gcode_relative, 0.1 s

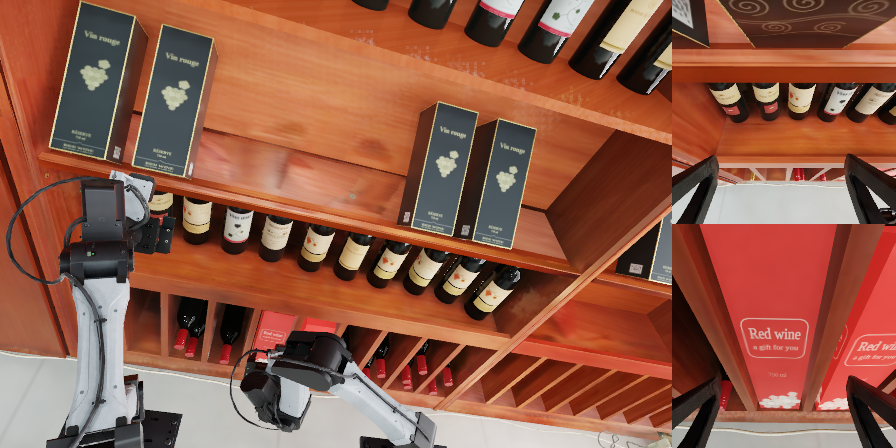R 274 7 226, 95 1 -31, 2 -100 1, 98. L 269 342 679, 85 0 -52, 1 -100 1, 98. Camera -303 130 1324, 71 -18 -68, 2 -96 27

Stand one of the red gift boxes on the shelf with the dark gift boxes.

T1 G91 G1 X0.2 Y0.3 Z-14.2 A-0.1 B-0.5 C-0.1 S98.2
